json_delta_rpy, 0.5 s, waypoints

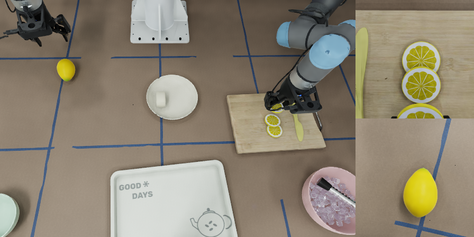R 240 -385 139, -7 -3 -100, 24 -97 1, 87. L 491 417 72, 0 0 -100, 4 -100 -1, 57. Camera 854 -1 801, -41 7 -91, 6 100 5

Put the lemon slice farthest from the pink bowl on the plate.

{"right": {"position": {"x": 0.0, "y": 0.0, "z": -0.1}, "grip": 1.00}, "left": {"position": {"x": -65.0, "y": -189.3, "z": 4.1}, "rotation": {"roll": -0.1, "pitch": -0.1, "yaw": -1.4}, "grip": 0.49}}
